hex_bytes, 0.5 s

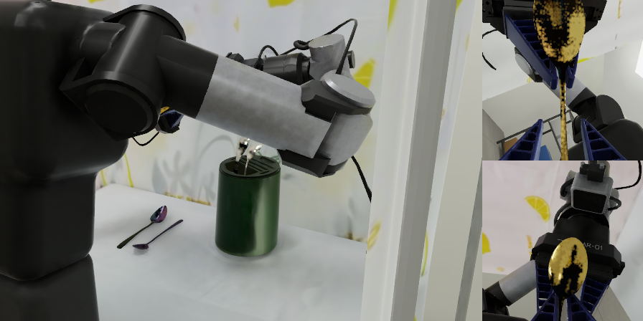R -90 234 1063, -89 17 41, 27 95 18, 9. L -123 246 1027, 63 -31 -71, -39 -92 6, 36. Camera 634, 0 34 94, 100 0 0

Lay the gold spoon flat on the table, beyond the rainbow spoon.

800800800800800800FFF7FE7FE80D800800800FFF
